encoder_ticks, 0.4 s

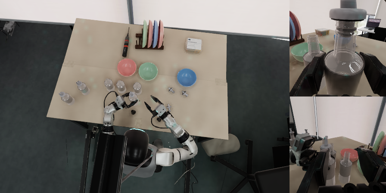R joints -31 -53 19 -37 59 16 -2, 293 -19 235, 60 79 9, 79 -61 5, 44. L joints -21 14 15 -13 -13 24 -56, 327 74 140, 60 -80 3, -80 -60 6, 53. Camera -32 -43 1367, 29 4 -96, 15 -99 0
1693,1449,2263,1625,2717,2234,2030,44,1805,2206,2224,1897,1902,2316,1411,53

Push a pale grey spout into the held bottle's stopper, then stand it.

1695,1444,2260,1626,2730,2240,2030,44,1890,2242,2350,1862,1864,2304,1412,42
